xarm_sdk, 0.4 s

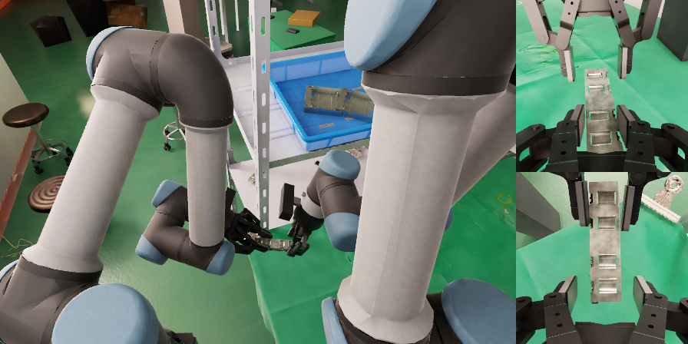R 308 -38 122, 3 28 -96, 99 -13 0, 51. L 318 37 116, -18 -86 -47, -98 21 0, 30. Camera -161 44 798, 74 1 -67, -1 -100 -2
right.set_servo_cartesian([308.3, -37.9, 121.9, -179.7, -16.4, 82.4])
right.set_gripper_position(507)
left.set_servo_cartesian([318.0, 37.1, 116.3, 179.9, -62.0, -101.8])
left.set_gripper_position(301)

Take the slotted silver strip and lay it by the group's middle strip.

right.set_servo_cartesian([309.6, -33.4, 118.8, -179.9, -16.6, 83.7])
right.set_gripper_position(0)
left.set_servo_cartesian([318.2, 37.6, 116.2, 179.9, -62.0, -101.7])
left.set_gripper_position(0)
